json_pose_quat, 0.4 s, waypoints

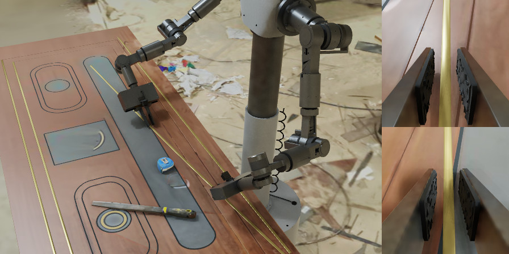R 546 -38 17, -13 75 -64, 99 17 0, 18. L 452 471 19, 16 -75 -64, -98 -21 -1, 18. Base. Camera 1133 1839 1370, -31 -76 -57, -92 38 0
{"right": {"position": [0.546, -0.038, 0.017], "rotation": [0.323, -0.584, -0.693, -0.270], "gripper": 0.018}, "left": {"position": [0.452, 0.471, 0.019], "rotation": [0.264, 0.704, -0.571, 0.330], "gripper": 0.018}, "base": [0.000, 0.000, 0.000]}

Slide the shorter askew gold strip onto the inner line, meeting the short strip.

{"right": {"position": [0.547, -0.037, 0.017], "rotation": [0.325, -0.584, -0.693, -0.272], "gripper": 0.006}, "left": {"position": [0.452, 0.471, 0.017], "rotation": [0.263, 0.704, -0.572, 0.330]}}
